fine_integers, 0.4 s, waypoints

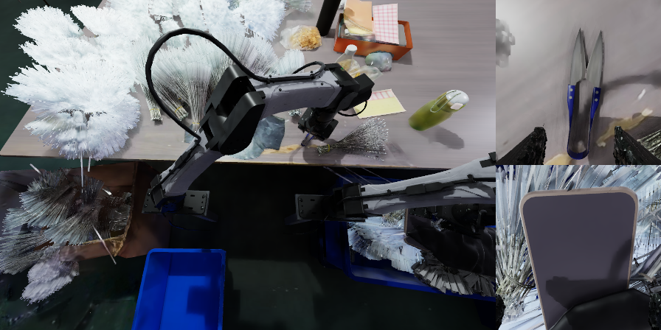R -18 -568 -14, 0 4 -100, -41 -91 -4, 94. L 252 -202 44, 19 -10 -98, -55 -84 -3, 46. Camera -87 0 553, 38 3 -92, 4 -100 -2
-1805,-56825,-1442,-30334,6548,53,9400,25210,-20232,4441,29563,-8870,3322,4612

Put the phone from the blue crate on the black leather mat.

-1677,-57621,-3840,-30701,6097,56,9400,26263,-21331,2564,28823,-9922,3618,4592
